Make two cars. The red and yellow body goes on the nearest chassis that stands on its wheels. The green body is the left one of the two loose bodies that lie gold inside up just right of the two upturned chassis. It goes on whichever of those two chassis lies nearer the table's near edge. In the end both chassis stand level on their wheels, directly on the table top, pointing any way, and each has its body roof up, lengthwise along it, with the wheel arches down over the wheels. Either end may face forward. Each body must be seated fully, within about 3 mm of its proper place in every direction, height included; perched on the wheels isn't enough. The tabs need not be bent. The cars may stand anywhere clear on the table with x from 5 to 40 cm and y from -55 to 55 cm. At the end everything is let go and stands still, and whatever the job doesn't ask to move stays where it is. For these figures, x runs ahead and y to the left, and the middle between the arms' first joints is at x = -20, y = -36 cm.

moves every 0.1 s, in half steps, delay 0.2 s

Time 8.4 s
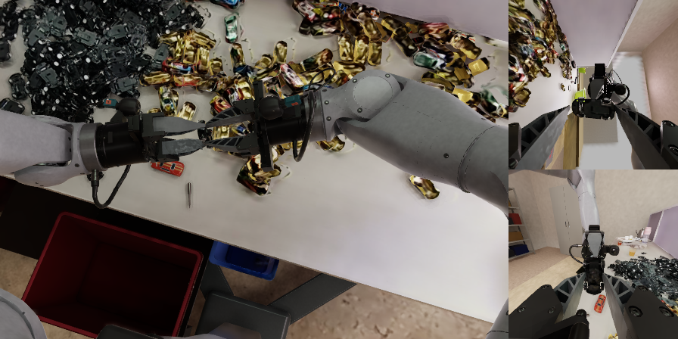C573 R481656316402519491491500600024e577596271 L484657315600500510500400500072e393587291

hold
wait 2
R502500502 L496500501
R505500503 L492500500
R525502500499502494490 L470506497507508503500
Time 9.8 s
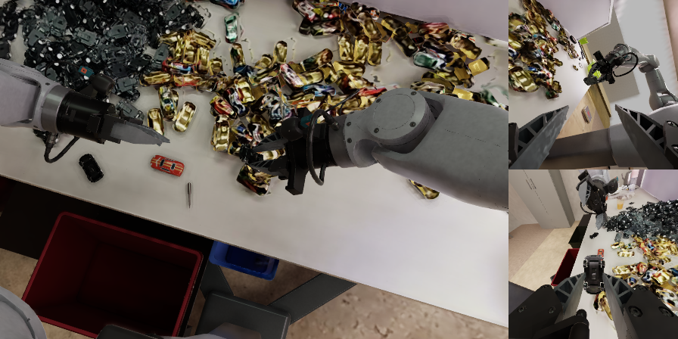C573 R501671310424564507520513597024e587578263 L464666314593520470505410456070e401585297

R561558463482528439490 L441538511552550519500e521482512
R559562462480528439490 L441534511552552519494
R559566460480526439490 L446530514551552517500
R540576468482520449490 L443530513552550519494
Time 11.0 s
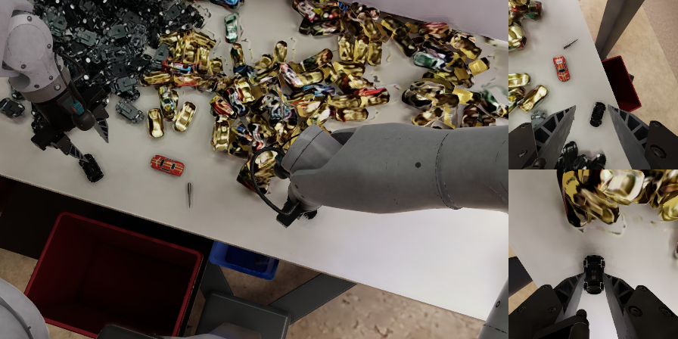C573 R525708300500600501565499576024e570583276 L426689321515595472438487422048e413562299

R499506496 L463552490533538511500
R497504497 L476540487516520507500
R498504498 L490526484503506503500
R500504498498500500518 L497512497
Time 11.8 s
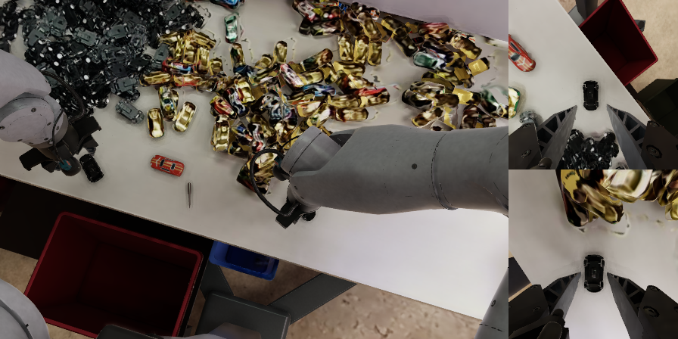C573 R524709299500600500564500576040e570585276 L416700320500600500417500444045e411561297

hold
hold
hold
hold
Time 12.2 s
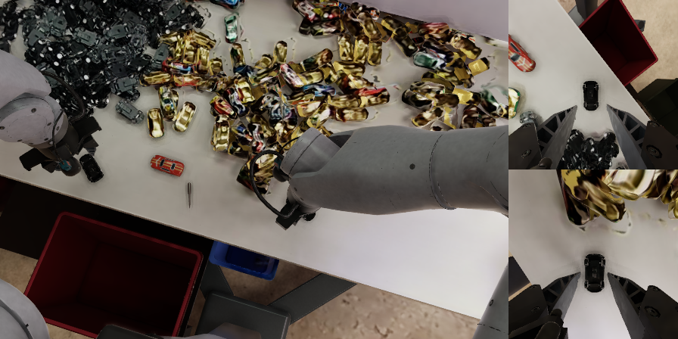C573 R524709299500600500564500577041e569584276 L416700320500600500417500444045e411561297

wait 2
R500494500 L502506500
R500488500 L502514500
R500466502 L502526500
R500448502 L500534500
R499438506 L500536500
R501438506 L498534500
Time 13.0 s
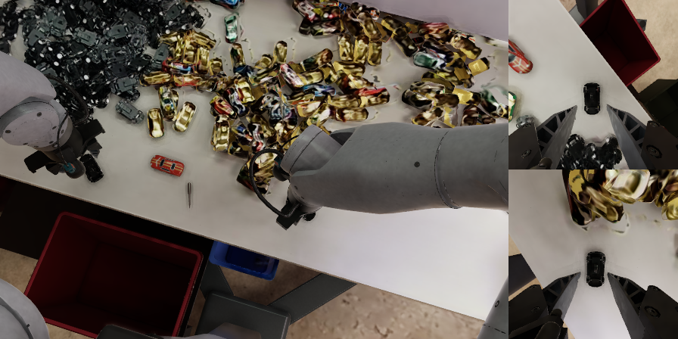C573 R524705298500600499564500577041e570581276 L417704320500600500417500444045e411564299

R501456506 L498522500500498500491
R501474506 L498512500500498500491
R500490502 L498506502500500500475
R498496500e492488502 L498502502500500500479
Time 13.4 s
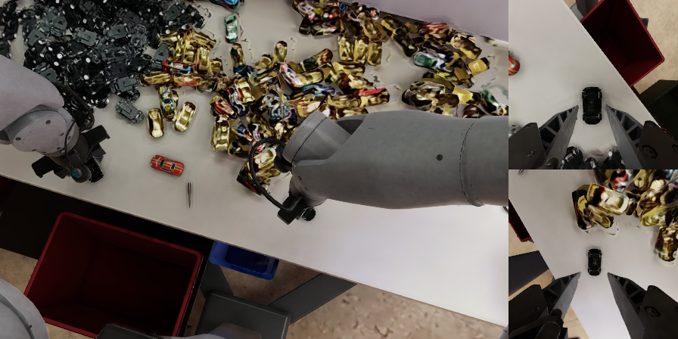C573 R525695299500600500564500577041e572574273 L417709320500600500417500444039e412568301

Re492490502 L498500500500500500490
L498500500500500500492
L498500500500500500492
L498500500500500500492
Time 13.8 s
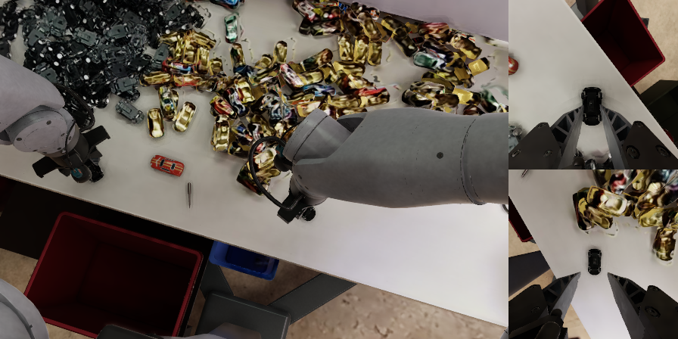C573 R524694299500600500564500577041e571572273 L417710320500600500417500444025e412569301

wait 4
L498494500
L498486500
L502482502500488500490
L502482502500474500490
L505490505500454500490
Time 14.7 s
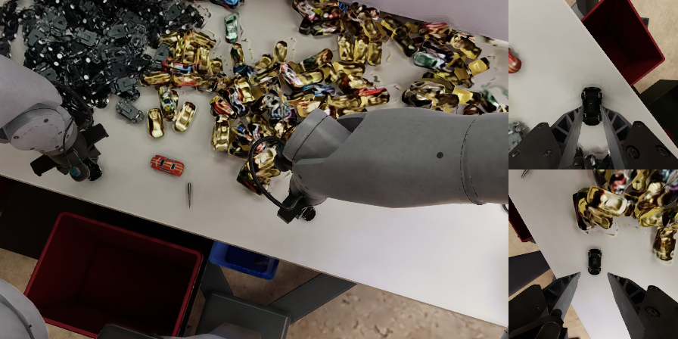C573 R524694299500600500564500577041e571572273 L417708320500600500418500442025e411568300

L510496508500438500490
L512500509502446498490
L510502508502458498490
L505512503500476500490
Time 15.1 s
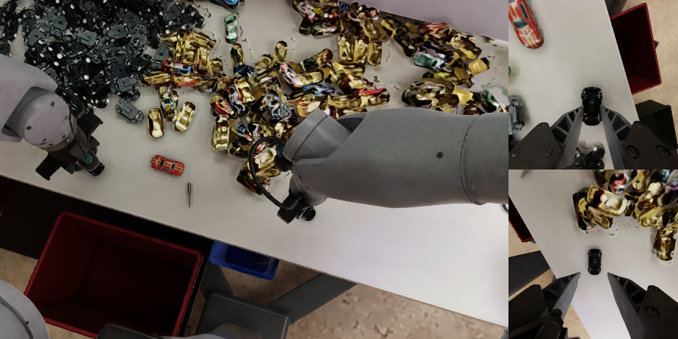C573 R524694299500600500564500577041e571572273 L418706321500600500444500417025e408568298

L504518501500492500490
L504516499e494518501
L502510500e494512499
L502506500500500498518
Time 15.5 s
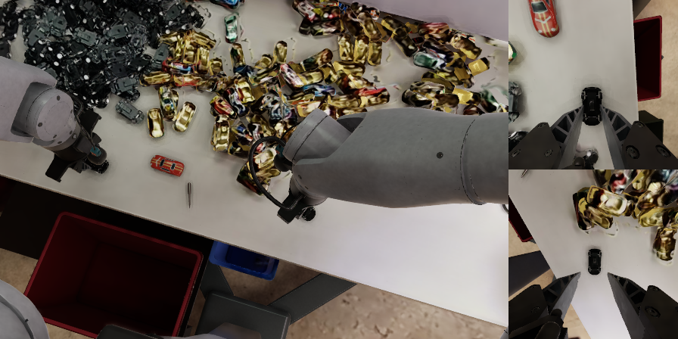C573 R524694299500600500564500577041e571572273 L418709322500600501457501410025e406570298

L502502500500500500518
L502500502500500500512
L504500501
L504500499
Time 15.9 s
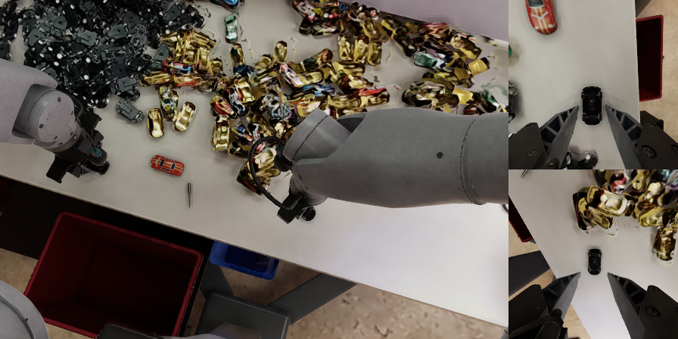C573 R524694299500600500564500577041e571572273 L418710322500600501457501410041e405572298

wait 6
L502492500
L500486500
L500466502
L504450499
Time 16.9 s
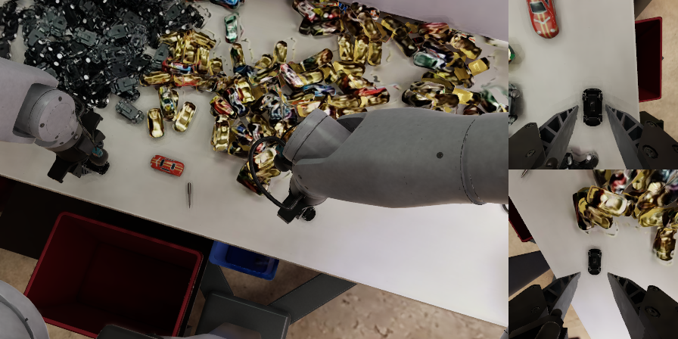C573 R524694299500600500564500577041e571572273 L419709322501600500457501410041e405571297

L539460501500496500500
L570478500500492500500
L604490499502492500500
L620496495500492500500
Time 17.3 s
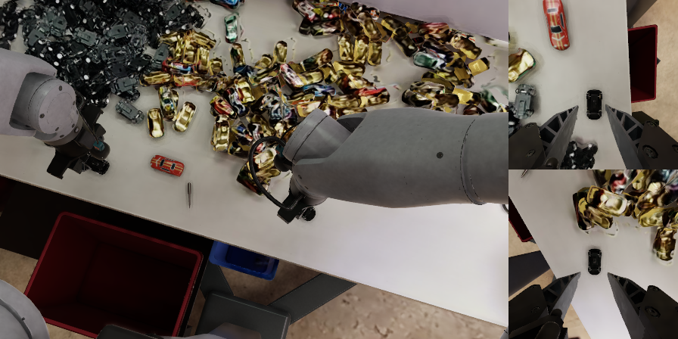C573 R524694299500600500564500577041e571572273 L424701322500600500460500409041e406566296

L624498494500494498500
L616500496500494498500e544524529
L579502494500496500500e529520520
L545500498
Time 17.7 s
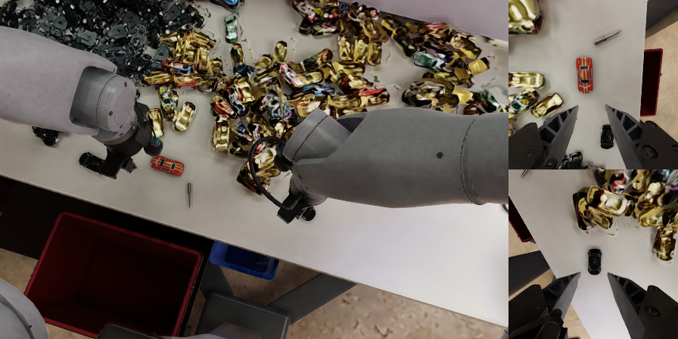C573 R524694299500600500564500577041e571572273 L447700321500600500466500406041e414567301

L515500501
L505500503
L499502504
L499500504
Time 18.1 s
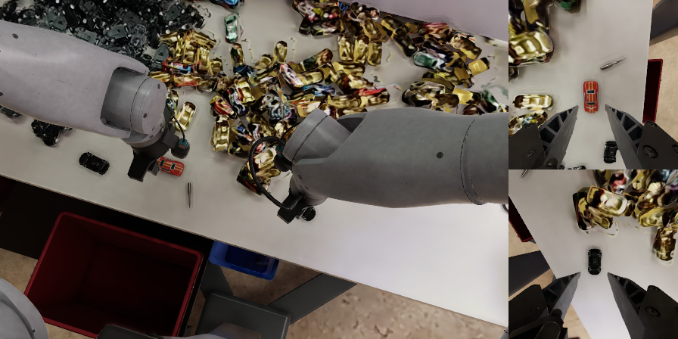C573 R524694299500600500564500577041e571572273 L455700320500600500467500405041e418570304

L499500504
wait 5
L500506500
L500512500
L500526498
L502534498
L499536496
